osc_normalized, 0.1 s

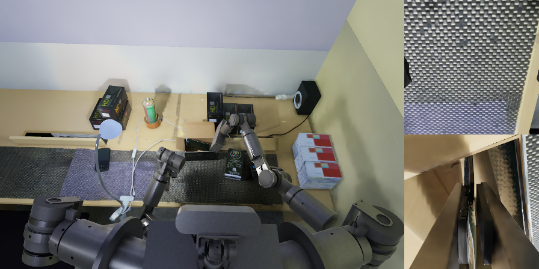R 612 -25 114, 9 32 -94, -96 27 0, 6. L 386 208 99, 0 0 -100, -100 -1 0, 86. Camera -147 34 1313, 57 0 -82, 2 -100 2

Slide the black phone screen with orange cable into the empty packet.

[0.002, -0.001, -0.022, 0.000, 0.000, 0.000, 0.98, 0.000, 0.000, 0.000, 0.000, 0.000, 0.000, -0.74]
